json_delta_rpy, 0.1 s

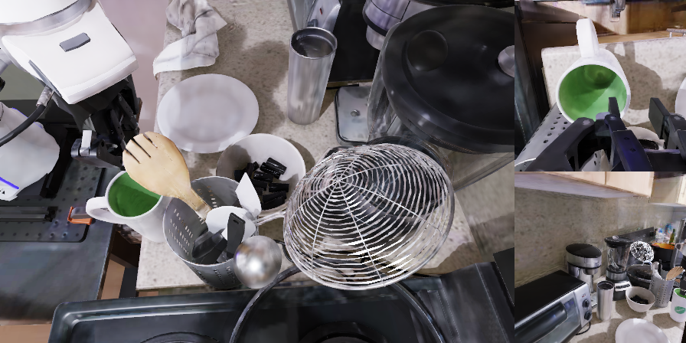R 325 -114 186, 0 -6 -100, 4 100 -6, 34. Camera 498 -343 546, 0 48 -88, 100 -2 -1

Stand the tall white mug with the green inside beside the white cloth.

{"arm": {"position": {"x": 0.0, "y": -0.4, "z": -5.7}}}
